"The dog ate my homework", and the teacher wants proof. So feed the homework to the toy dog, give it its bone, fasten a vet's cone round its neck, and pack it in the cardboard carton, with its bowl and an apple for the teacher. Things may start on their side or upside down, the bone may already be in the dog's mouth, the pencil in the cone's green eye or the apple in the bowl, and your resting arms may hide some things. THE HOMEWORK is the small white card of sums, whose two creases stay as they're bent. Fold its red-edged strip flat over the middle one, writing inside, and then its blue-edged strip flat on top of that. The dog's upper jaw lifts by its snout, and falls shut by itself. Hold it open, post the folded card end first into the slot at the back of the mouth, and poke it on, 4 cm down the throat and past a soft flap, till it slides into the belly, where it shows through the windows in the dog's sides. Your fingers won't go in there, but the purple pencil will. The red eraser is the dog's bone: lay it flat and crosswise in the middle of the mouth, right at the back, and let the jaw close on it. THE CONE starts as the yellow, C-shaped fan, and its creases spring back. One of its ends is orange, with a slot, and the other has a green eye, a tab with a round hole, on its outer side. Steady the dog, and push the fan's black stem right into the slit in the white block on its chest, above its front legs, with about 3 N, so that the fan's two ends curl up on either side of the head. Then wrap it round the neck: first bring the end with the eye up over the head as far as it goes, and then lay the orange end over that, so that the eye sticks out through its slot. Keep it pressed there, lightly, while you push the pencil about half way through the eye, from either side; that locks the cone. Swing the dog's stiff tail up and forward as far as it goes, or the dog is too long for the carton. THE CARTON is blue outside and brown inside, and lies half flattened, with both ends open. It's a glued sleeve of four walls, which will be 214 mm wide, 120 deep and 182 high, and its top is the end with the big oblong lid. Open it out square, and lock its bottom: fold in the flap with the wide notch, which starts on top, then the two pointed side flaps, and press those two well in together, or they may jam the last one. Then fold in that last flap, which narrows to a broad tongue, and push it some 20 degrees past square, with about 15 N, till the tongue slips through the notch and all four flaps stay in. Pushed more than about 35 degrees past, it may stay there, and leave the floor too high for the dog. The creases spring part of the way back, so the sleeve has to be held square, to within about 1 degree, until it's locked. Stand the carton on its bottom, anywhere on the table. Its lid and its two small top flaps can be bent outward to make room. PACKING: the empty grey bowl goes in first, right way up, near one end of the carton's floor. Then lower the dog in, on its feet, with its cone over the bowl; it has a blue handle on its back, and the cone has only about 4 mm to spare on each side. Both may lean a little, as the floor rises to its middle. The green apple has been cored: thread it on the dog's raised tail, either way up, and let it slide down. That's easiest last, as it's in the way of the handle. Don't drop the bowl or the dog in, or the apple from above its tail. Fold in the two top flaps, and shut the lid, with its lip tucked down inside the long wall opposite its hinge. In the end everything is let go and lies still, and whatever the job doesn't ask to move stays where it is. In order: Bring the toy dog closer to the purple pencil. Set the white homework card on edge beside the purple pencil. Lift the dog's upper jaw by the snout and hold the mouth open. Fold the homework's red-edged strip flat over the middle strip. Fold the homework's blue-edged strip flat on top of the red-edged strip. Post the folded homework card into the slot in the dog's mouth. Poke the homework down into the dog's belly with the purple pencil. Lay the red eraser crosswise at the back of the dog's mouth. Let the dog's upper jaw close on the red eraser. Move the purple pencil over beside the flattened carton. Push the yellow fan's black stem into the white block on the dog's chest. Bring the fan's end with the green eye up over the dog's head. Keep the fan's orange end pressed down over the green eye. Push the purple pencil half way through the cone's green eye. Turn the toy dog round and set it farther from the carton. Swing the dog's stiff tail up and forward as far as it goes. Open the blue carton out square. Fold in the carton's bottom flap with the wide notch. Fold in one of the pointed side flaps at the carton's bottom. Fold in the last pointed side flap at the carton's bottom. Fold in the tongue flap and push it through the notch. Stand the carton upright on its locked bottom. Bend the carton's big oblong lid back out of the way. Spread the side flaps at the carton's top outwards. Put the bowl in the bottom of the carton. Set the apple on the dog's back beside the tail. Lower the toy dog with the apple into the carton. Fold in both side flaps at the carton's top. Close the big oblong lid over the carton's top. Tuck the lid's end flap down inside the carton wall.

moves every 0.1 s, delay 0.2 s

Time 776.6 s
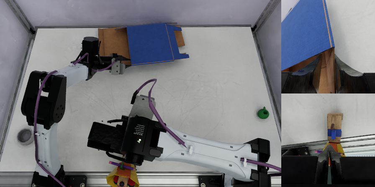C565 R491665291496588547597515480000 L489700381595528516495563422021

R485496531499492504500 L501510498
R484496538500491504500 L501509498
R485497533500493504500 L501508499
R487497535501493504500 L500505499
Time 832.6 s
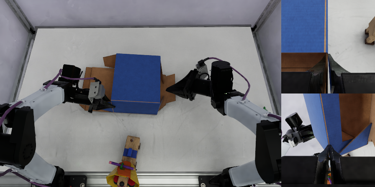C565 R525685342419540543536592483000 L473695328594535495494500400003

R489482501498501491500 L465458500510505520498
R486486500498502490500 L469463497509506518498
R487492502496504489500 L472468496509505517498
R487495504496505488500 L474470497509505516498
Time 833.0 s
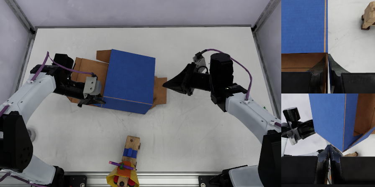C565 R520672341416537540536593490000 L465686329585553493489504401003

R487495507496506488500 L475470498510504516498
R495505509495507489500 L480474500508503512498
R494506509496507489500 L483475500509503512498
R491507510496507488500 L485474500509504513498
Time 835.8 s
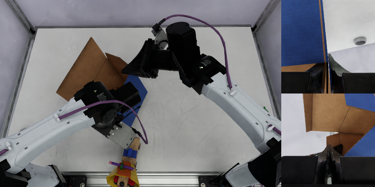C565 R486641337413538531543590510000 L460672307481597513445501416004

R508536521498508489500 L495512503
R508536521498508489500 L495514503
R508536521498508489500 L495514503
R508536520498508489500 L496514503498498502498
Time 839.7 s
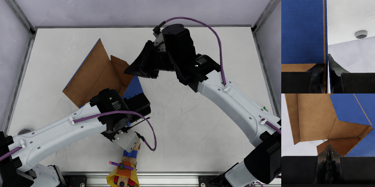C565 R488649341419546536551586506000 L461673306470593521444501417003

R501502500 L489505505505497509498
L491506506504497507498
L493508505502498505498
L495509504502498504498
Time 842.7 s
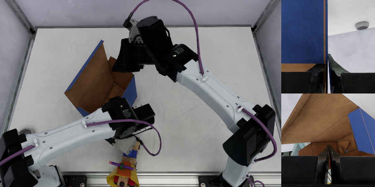C565 R476652345420551533560564548000 L459675306458587528444500417003

R493498497503497499500 L498506504
R494498497503497499500 L498506504
R493498497503498500500 L498506504
R493498497502498500500 L498506504
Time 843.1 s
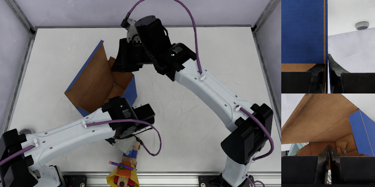C565 R476652346421552532561562550000 L459675306458587528444500417003

R493497497502498500500 L498506504
R493498497502498500500 L498506504
R493497497502498500500 L498506504
R493497497502498500500 L498506504
R493498497502498500500 L498506504
R493497497502498500500 L498506504
R493498497502498500500 L498506504
R493498497502498500500 L498506504
R493497497502498500500 L498506504
R493497497502498500500 L498506504
R493497497502498500500 L498506504
R493497497502498500500 L498506504
R493497497502498500500 L498506504
R494498498 L498506504
R496499499 L498506504
L498506504
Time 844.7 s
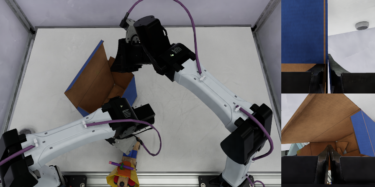C565 R475651345420551532560561551000 L459675306458587528444500417003

L498506504
L498506504
R514498496 L498507504
R528496492 L498506504
R529496491 L498506504
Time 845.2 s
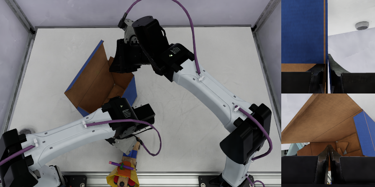C565 R474651345420551532560561552000 L459675306458587528444500417003

R538489487 L498506504
R543480486502499503500 L498506504
R549482481501498502500 L498506504
R537484484501498502500 L499506503
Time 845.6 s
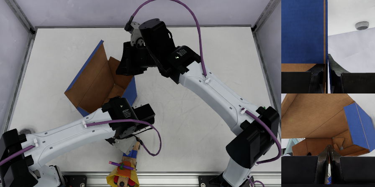C565 R481653343422553532562560551000 L459675306458586528444500417003

R537488482500497502500 L499506503
R538493480499497502500 L499506503
R536499479497497501500 L499506503
R537497482497498501500 L499506503
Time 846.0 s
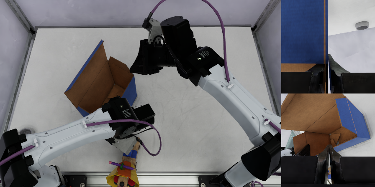C565 R492648341421551535562559552000 L459675306458586528444500417003

R535495483498498502500 L499506503
R531505486495499503500 L499499502
R528513488493500504500 L499491501500499500498
R528522495490503506500 L497488503500498499498
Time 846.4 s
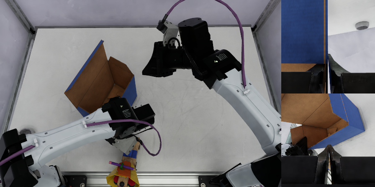C565 R502648339422552535562559551000 L459675306458586528444500417003

R528528501489505508500 L495485505499497497498
R525524503490505509500 L494484506499497497498
R524521505491506511500 L490483511498495494498
R523518506491507512500 L488482515497495491498
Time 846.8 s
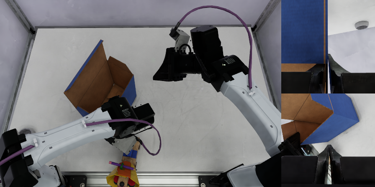C565 R512657339423555533564564542000 L458674307458587527445500416003

R526522507490508513500 L486481517496494489498
R519515504492506511500 L489482514497496490498
R520516505492506511500 L491482512497498488498
R520520506491506512500 L493483512497499485498
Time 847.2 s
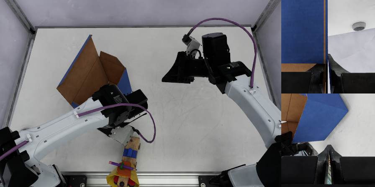C565 R520666343423553536563572529000 L455672311460589521452500412003

R524529506488507512500 L492482515496498482498
R520527505488506510500 L495482514498498483498
R520527505488506510500 L500484514499499482498
R520525505489506511500 L503486514499500481498
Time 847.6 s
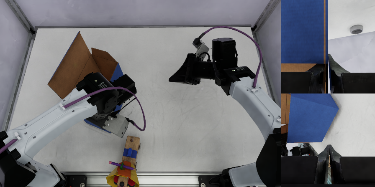C565 R527673346423551539560578518000 L451671314468594514457499410003

R524530505487507512500 L503486516499499479498
R521526503488506511500 L505487515500500480498
R521526503488506511500 L508490516501500479498
R521525503489506512500 L511492516501500477498
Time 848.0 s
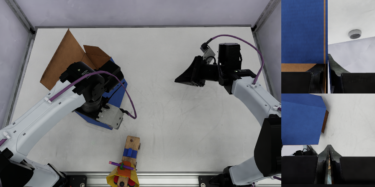C565 R534682350424550540557582505000 L448669316477597508462499408003

R521526503489506512500 L512493517500500475498
R525530503487507512500 L516495520499499471498
R525530503487507512500 L520497521498499468498
R520523501489506511500 L525501521498499465498
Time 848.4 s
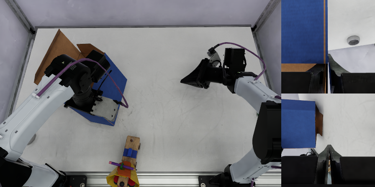C565 R541690354424550541552585493000 L445669319489599504468501405003

R515518499491505510500 L529503521498499464498
R507507496494502509500 L534507520498499463498
R502500494496501508500 L537511518497499463498
R499498492497499507500 L539516516496498464498
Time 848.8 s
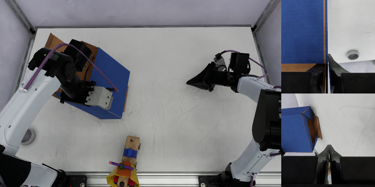C565 R549699357425550543547586481000 L446671323513599500477503403003

R499497492497500506500 L541518514495498464498
R499498492497499506500 L544520513495497463498
R500498492497500506500 L546520512496496463498
R500498492497499506500 L548521510496495463498
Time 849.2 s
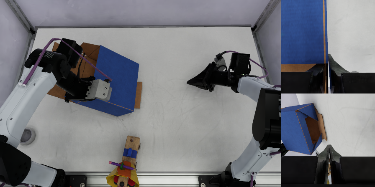C565 R549699357424549543545587480000 L452677326539592497484503401003

R500498492497500506500 L551522509496495464498
R499499491497499506500 L540513509498496472498
R499499491497499505500 L537511510498495475498
R499499491497499505500 L534509511499495477498
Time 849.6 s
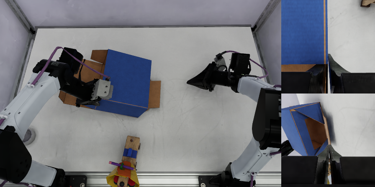C565 R549699357424549543545587481000 L462687326563577494490500400003

R500499491497500505500 L529506510500496480498
R500499491497500505500 L528505510500497482498
R500499491497500505500 L525504509501497484498
R500499491497500505500 L523503508501498485498
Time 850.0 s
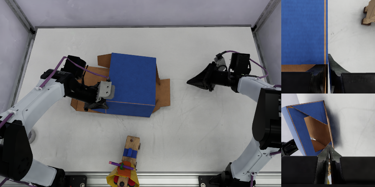C565 R549699357424549543545587481000 L469693326574567495496497400003

R500499491496500505500 L520503507502498487498
R499499492497499505500 L517502508502499489498
R499497495498499504500 L515502508502499491499
R500498496498499503500 L512501508502500492498
